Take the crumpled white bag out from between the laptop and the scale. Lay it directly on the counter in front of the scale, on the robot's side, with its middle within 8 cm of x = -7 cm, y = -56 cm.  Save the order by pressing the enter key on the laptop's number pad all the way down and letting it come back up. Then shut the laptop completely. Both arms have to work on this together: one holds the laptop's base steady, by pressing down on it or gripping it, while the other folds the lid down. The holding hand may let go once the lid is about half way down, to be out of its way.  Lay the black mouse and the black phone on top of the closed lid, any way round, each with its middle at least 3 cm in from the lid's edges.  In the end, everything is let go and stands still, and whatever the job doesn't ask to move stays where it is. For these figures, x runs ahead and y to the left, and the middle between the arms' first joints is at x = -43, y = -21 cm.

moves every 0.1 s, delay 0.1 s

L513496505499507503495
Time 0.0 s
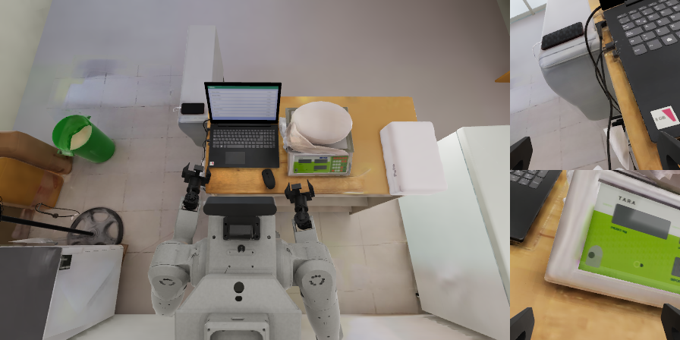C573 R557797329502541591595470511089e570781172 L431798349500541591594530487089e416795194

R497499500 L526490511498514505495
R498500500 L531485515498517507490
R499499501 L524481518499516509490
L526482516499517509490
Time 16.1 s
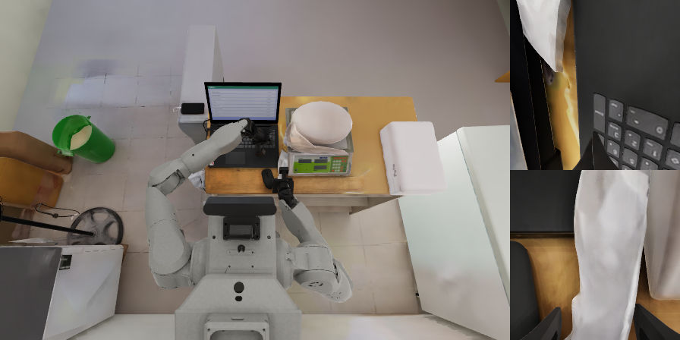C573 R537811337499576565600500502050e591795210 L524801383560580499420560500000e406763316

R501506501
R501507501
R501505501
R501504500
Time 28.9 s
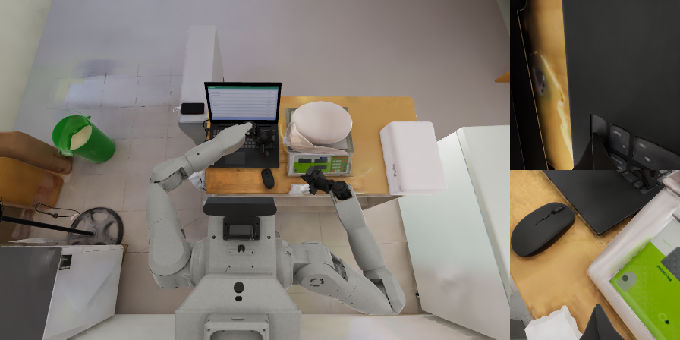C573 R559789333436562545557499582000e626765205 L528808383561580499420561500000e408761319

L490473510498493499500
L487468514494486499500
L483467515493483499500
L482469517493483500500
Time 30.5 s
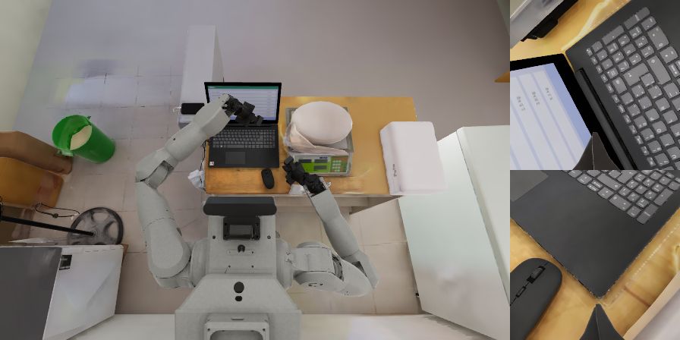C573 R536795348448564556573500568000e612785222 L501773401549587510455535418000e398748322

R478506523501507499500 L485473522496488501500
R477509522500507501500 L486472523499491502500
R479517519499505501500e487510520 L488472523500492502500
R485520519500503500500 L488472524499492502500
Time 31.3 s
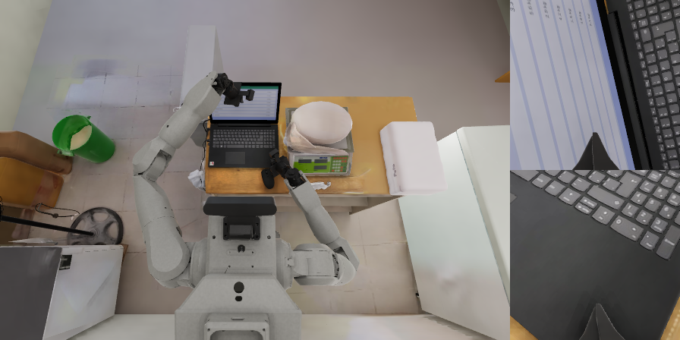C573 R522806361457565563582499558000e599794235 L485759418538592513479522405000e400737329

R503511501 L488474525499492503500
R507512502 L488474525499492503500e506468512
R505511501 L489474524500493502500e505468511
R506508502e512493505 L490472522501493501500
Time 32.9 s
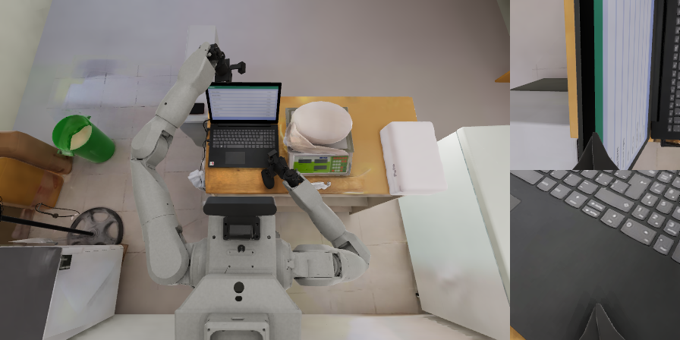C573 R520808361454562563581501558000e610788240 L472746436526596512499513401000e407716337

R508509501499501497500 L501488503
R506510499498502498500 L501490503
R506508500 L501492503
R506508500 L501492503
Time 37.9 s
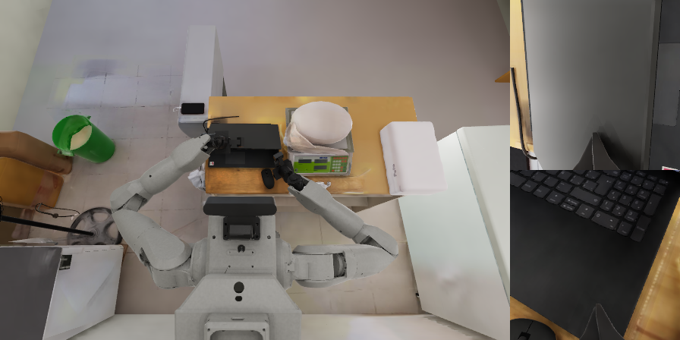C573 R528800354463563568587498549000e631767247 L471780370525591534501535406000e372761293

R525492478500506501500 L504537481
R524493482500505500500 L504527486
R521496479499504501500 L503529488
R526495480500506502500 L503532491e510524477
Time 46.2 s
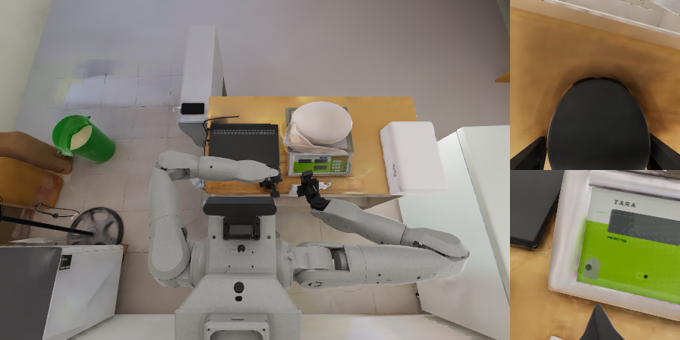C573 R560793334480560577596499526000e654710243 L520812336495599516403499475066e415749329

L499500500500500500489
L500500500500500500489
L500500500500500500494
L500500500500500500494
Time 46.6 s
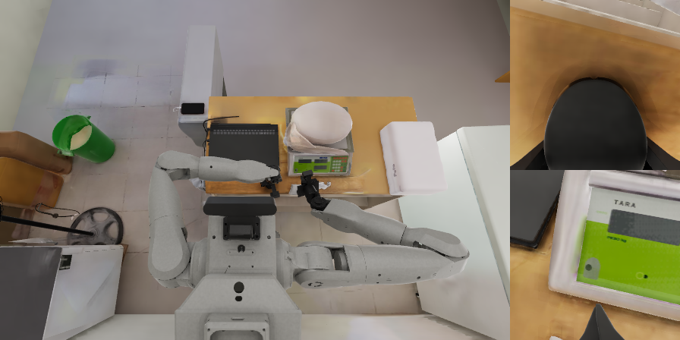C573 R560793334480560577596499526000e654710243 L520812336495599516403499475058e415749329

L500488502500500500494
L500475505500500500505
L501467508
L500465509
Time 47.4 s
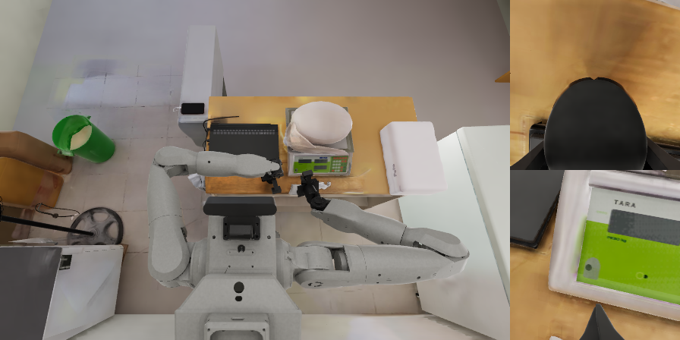C573 R560793334480560577596499526000e654710243 L520800339495599516403499475058e415743331

L499499501
L499498501
L499498501
hold
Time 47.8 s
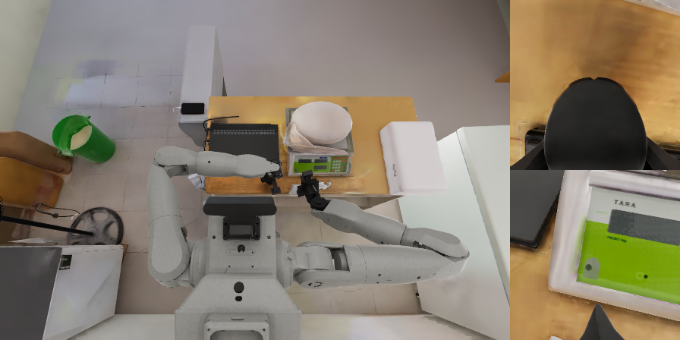C573 R560793334480560577596499526000e654710243 L520800338494599516403498475058e415743332

hold
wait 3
L495500515500497500500
L491500529500495500500
L489500532501495500500
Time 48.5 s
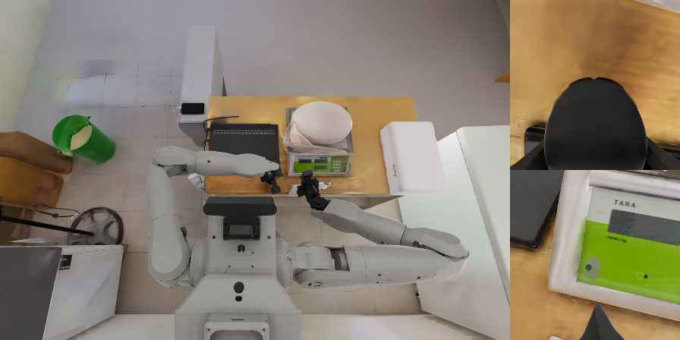C573 R560793334480560577596499526000e654710243 L519800340495599515404499473058e414742332

L487500533501495501500
L488500534500495500500e494489503
L492499530500496500500e496488503
L489498533501495501500
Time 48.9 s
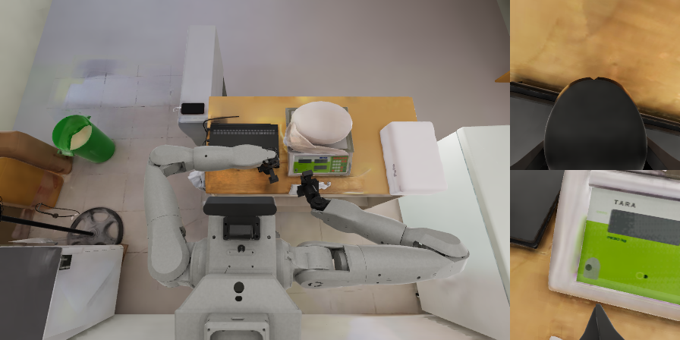C573 R560793334480560577596499526000e654710243 L515800353494599515406499467058e412740332

L488499534500495501500
L490501529500496500500
L490502529501496500500
L492503526500496500500
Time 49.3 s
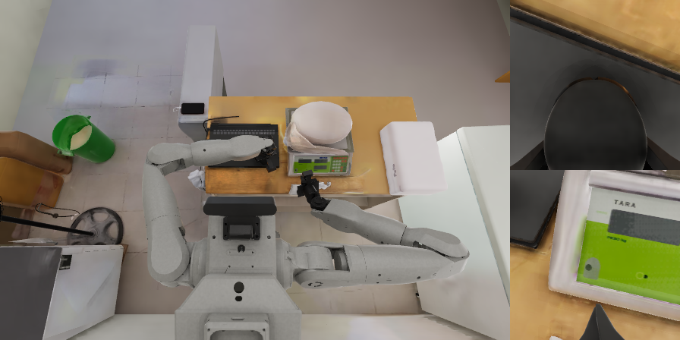C573 R560793334480560577596499526000e654710243 L511800366492599515408499461058e410738332

L494504522500497500500
L497502514
L499506509
L501509507
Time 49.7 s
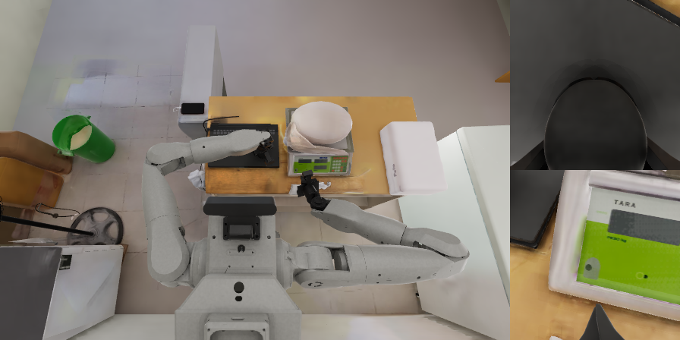C573 R560793334480560577596499526000e654710243 L508801373492599515410499457058e410737332

L501510506
L500510505
L502508503
L503510500
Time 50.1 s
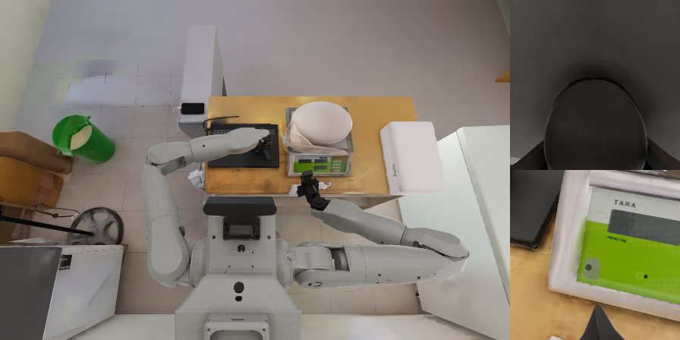C573 R560793334480560577596499526000e654710243 L507802377492598515410499457058e410738332

L503510499
L502510498
L502508498
L503505498
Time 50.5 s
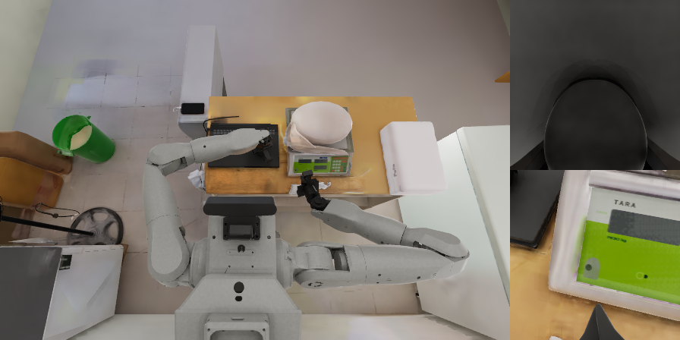C573 R560793334480560577596499526000e654710243 L507805377492599515410499457058e411739332

L503503499
L503502499500500500530
L502502499500500500530
L502502498500501500519
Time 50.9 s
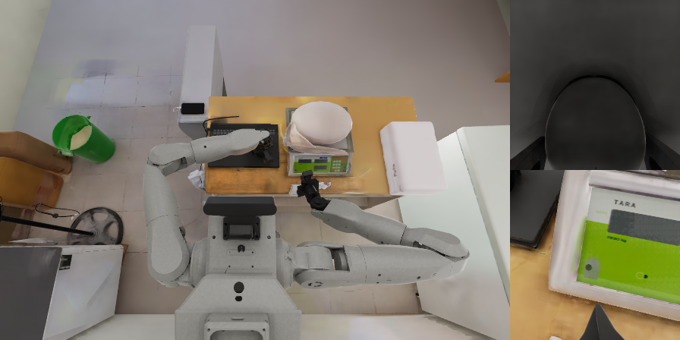C573 R560793334480560577596499526000e654710243 L507806377492599515410499457076e411739332

L502502499
L501501499
hold
hold
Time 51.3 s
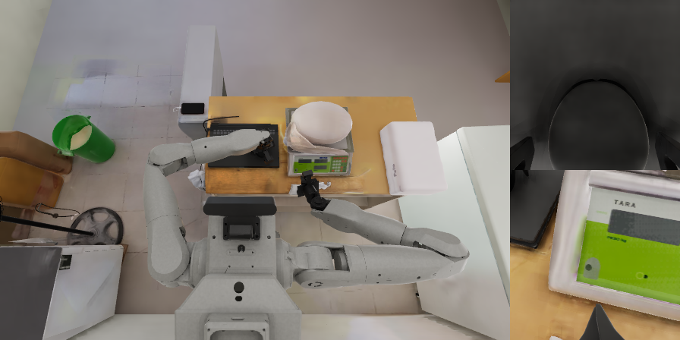C573 R560793334480560577596499526000e654710243 L508806377492599515410499457086e411739332

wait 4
L496479501
L493457502
L483463512503494495500
L472478525507488491500
L468497519505489494500
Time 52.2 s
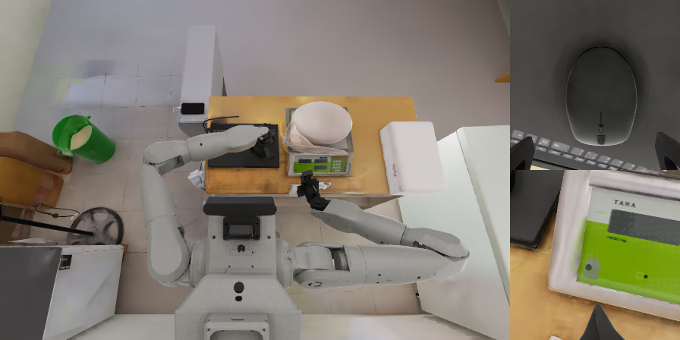C573 R560793334480560577596499526000e654710243 L507793379498598518411506455086e407735332

L465508513502490496500
L469505516504489492500
L476500515504490492500
L470501517504489493500
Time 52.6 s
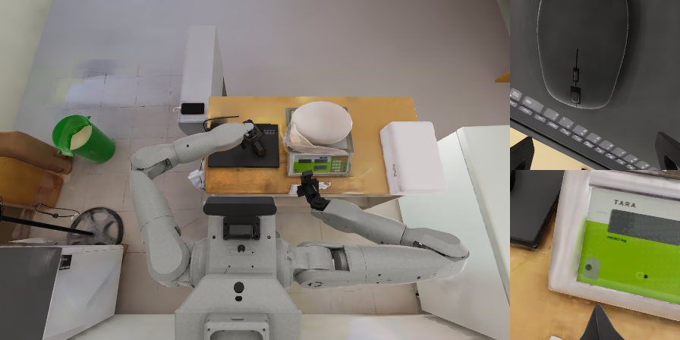C573 R560793334480560577596499526000e654710243 L496795385504597524419517444086e396736327

L466502519505488492500
L470503515504490494500
L467503515503490494500
L469501519505489492500
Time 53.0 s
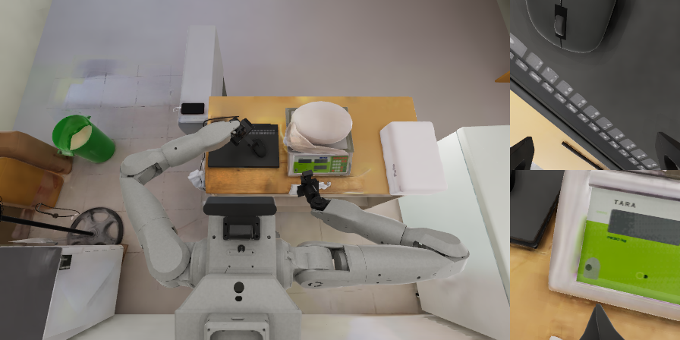C573 R560793334480560577596499526000e654710243 L485795393510594531430529434086e386738321

L474501516504490493500
L469504514503489493500
L469503517504488491500
L471503514503490493500
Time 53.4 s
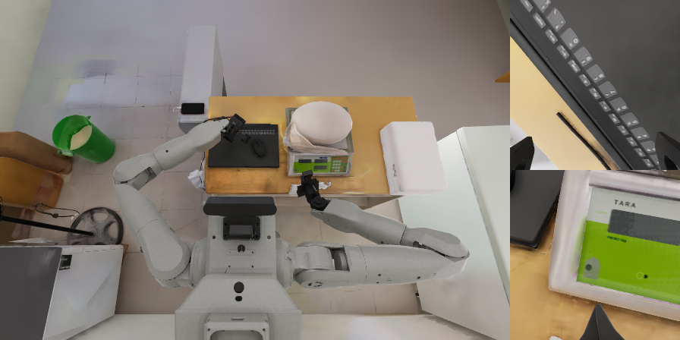C573 R560793334480560577596499526000e654710243 L476794400516590541444542429086e380741315

L469504514503490494500
L469503517505488492500
L473503514504490493500
L468506514503489492494
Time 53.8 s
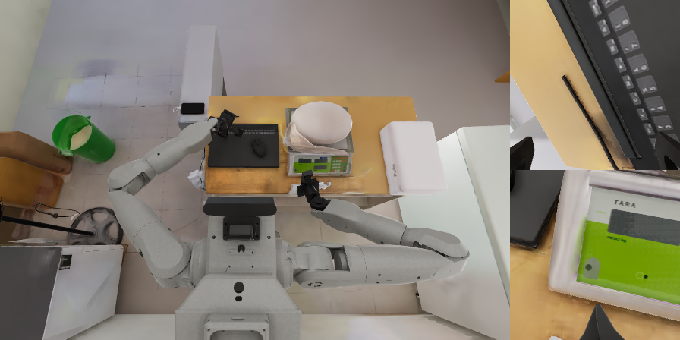C573 R560793334480560577596499526000e654710243 L466794407520584550459553426086e374743309

L468504517504486490494
L477505511502490494489
L478508508499489494489e497512489
L478505512499486491489e500514489
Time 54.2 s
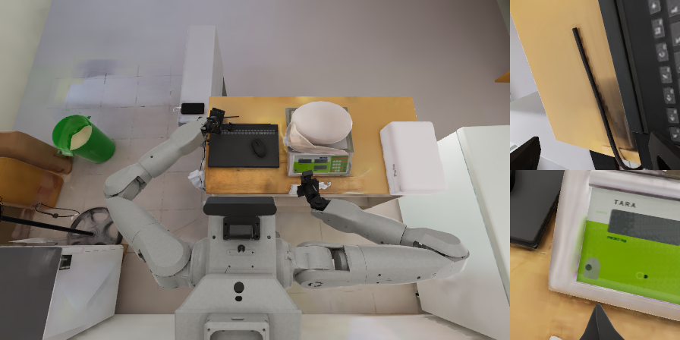C573 R560793334480560577596499526000e654710243 L456794413520580557477560424074e370746303

L476507513499483489489
L476511511497483490489
L478511510497483489493
L480507511499483489500
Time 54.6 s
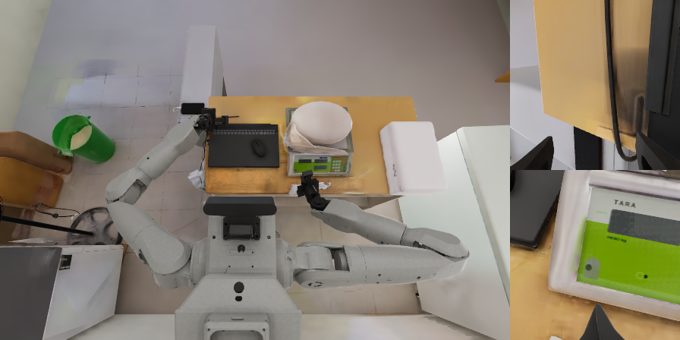C573 R560793334480560577596499526000e654710243 L446795418519577561504561421057e370751299

L481507511499484489500
L483509510498484489500
L482510511498483489500
L483509511498484489500
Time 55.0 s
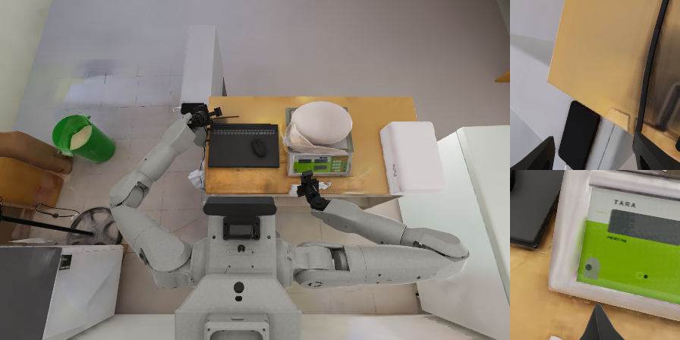C573 R560793334480560577596499526000e654710243 L438796424515574565533558426056e372757297

L483509510498484489500
L483509510498484489500
L483510511498484489500
L484510511498484489500
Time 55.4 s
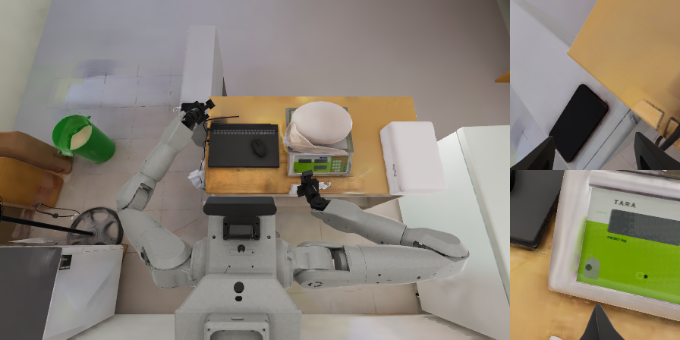C573 R560793334480560577596499526000e654710243 L429797430511572568558551436056e377764295

L485510510498484488500e522522498
L485509510499484488500e524521499
L486511510499484488500
L488512510498484488500
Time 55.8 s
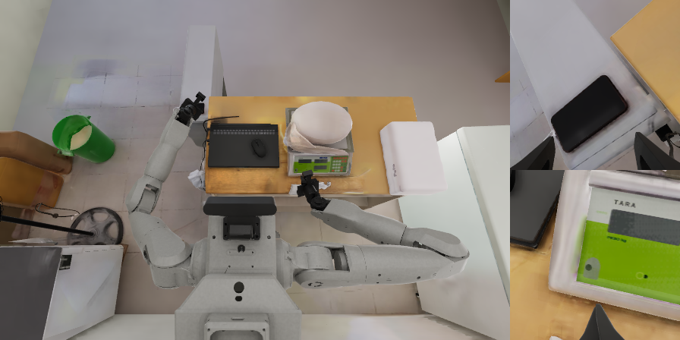C573 R560793334480560577596499526000e654710243 L420798436505571571579541453056e385771295

L488514511498484488500
L489514513498485488500
L490523515499486488500
L491529516500486487500
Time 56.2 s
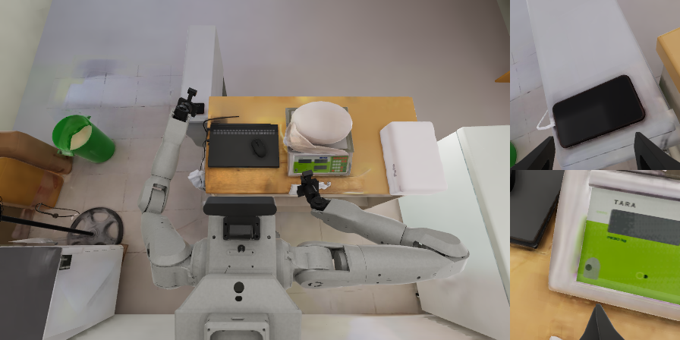C573 R560793334480560577596499526000e654710243 L412802441500571571593527473056e395777297

L495535516501488487500
L500536514501490489500e523504509
L500531512501492491500e517500510
L499516508500496495500
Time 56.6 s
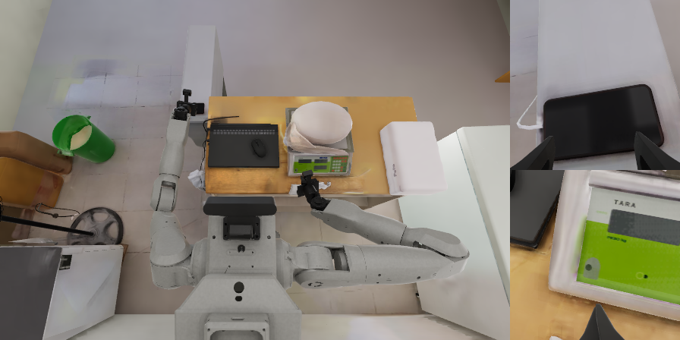C573 R560793334480560577596499526000e654710243 L408816447498570572599512490056e405780300

L497508509501496496500
L498504511502496495500
L498507510501496495500
L501510507500497496500
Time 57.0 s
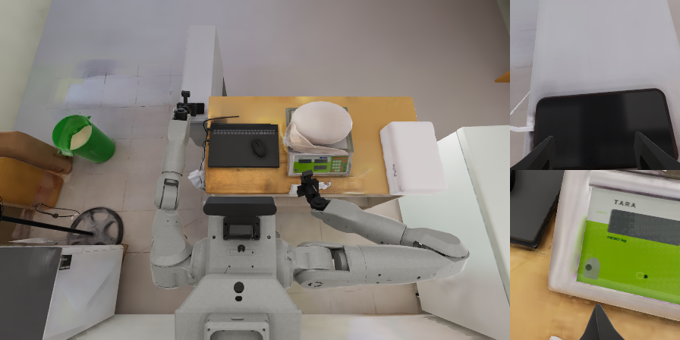C573 R560793334480560577596499526000e654710243 L406821450498569572600507497056e409779302

L501508506501497497500
L502505506501497497500
L501503505501498497500
L500503505501498497500
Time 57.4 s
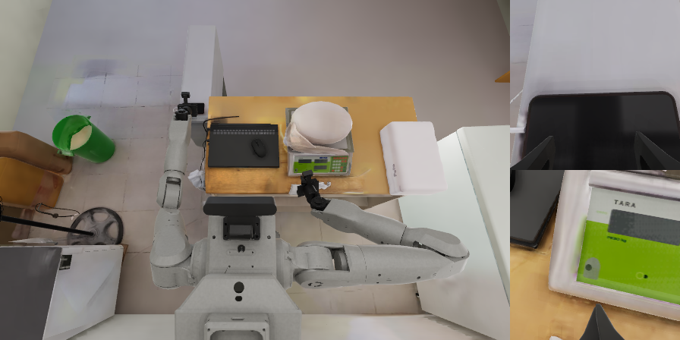C573 R560793334480560577596499526000e654710243 L405825451497569572600504500056e412779304

L500503505501498497500
L501503505
L502500504
L502497503
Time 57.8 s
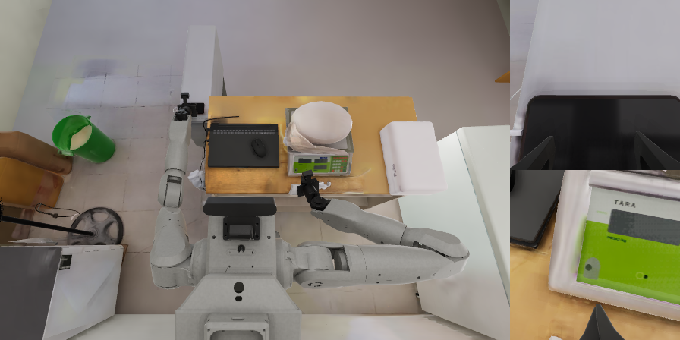C573 R560793334480560577596499526000e654710243 L404827452497569573600501503056e413778305

L502496502
L502497502
L502498501
L502498501
L502498501
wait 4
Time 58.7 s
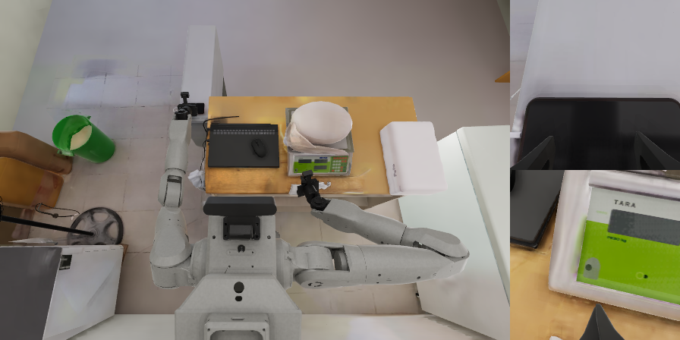C573 R560793334480560577596499526000e654710243 L405827452497568573600501503056e414778306

hold
L502502512502501501500
L503503523505502503500
L505502529506503503500
L507501530507503503500
L504506523505502502500
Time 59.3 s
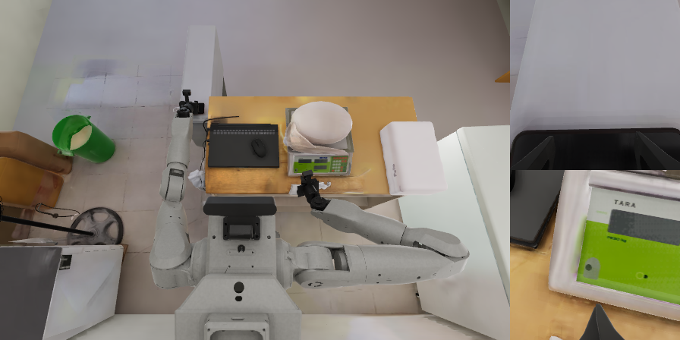C573 R560793334480560577596499526000e654710243 L406828461498563578600503500056e417772313

L502512515
L500511507
L500506502
L500503500
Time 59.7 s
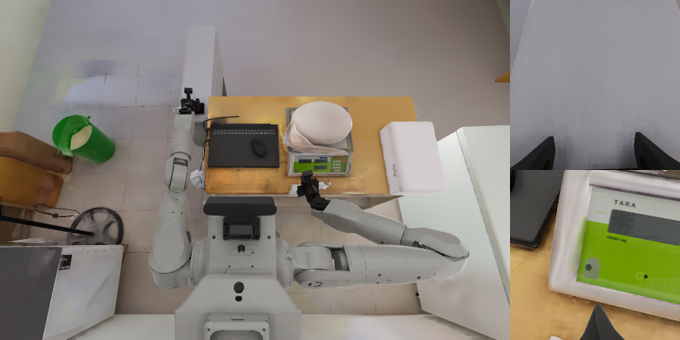C573 R560793334480560577596499526000e654710243 L407831467498560580600504499056e423763321

L500506499
L499507499
L500508498
L500509493492500501500
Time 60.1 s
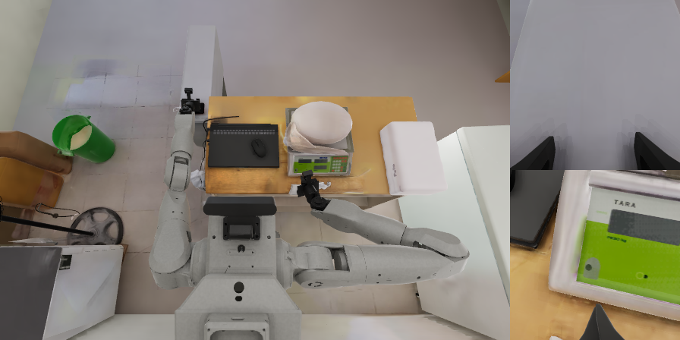C573 R560793334480560577596499526000e654710243 L407832467499559581600504499056e424762323

L500507490485501501500
L499507486482501501500
L497506486483501500500
L497506485486501500500
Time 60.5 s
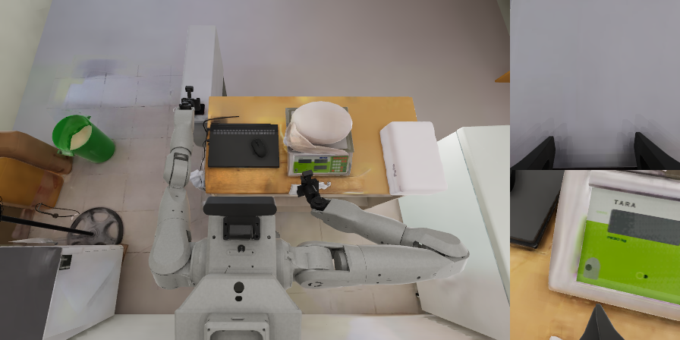C573 R560793334480560577596499526000e654710243 L408832465499572569600503497056e424758325

L495506484486500501500
L496507485489500501500
L495507486491500501500
L495508487494500501500
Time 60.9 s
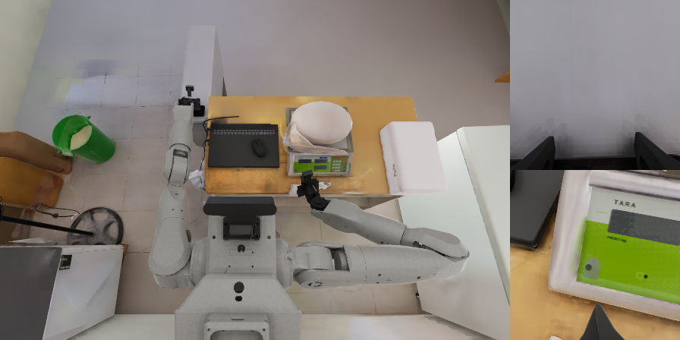C573 R560793334480560577596499526000e654710243 L408832461500582557600502496056e424755327

L496508488495500500500
L494508487496500500500
L493508485495500501500
L492510488497500501500
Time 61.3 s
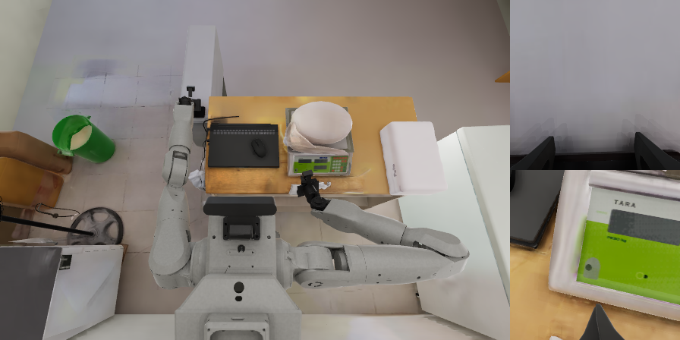C573 R560793334480560577596499526000e654710243 L410832458501585553600502495056e423757326

L492509491
L493509493
L493510493
L493510493
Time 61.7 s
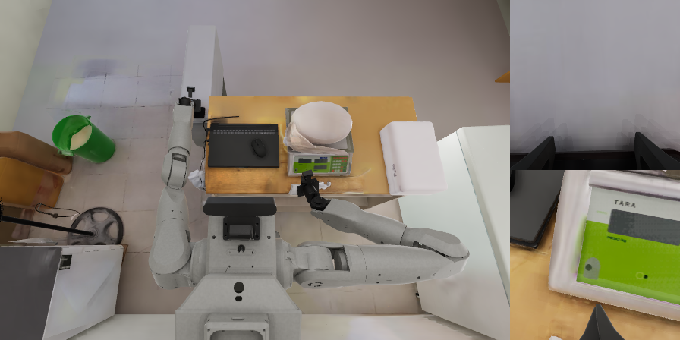C573 R560793334480560577596499526000e654710243 L410832457501585553600502494056e422759324

L493509493
L494509493
L494508493
L494508493
L494508494
L495508494
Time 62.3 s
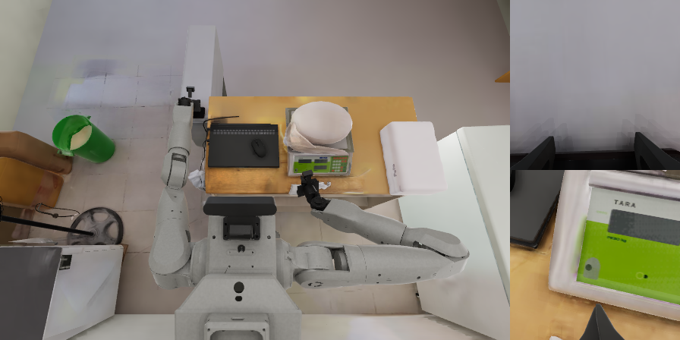C573 R560793334480560577596499526000e654710243 L409832457502585553600502494056e422759324

L496508494
L495498498
L495487501
L496475500498500501533
L497464502501500501533
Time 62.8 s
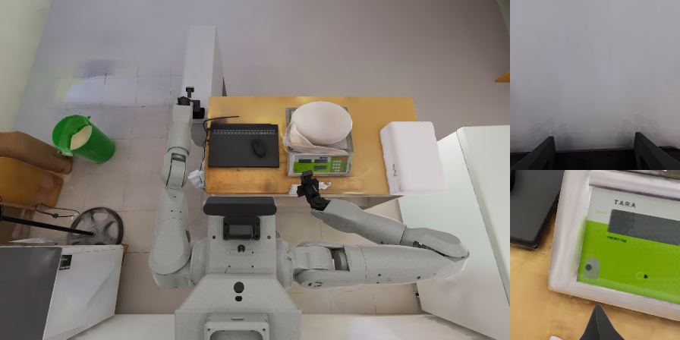C573 R560793334480560577596499526000e654710243 L408831455501587549600502495062e420759324

L499468502503508503521
L501477500502516505500
L498485498502518507500
L493486498502517508500
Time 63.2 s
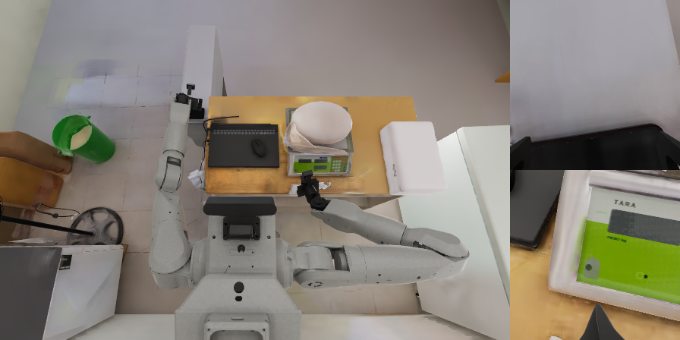C573 R560793334480560577596499526000e654710243 L410823453504588548598506481088e413761320

L494486499503518508500
L497485500503518507500
L500483501503518506500
L500481502503518507500
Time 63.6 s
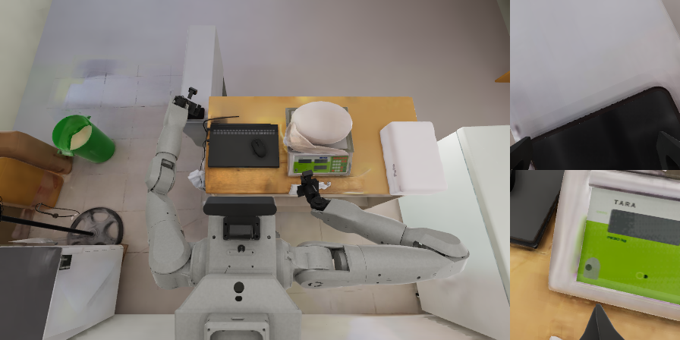C573 R560793334480560577596499526000e654710243 L408824449507589546589515457088e404761317

L500482502503519507500
L500484502502519507500
L500486501502519507500
L501486502503519506500
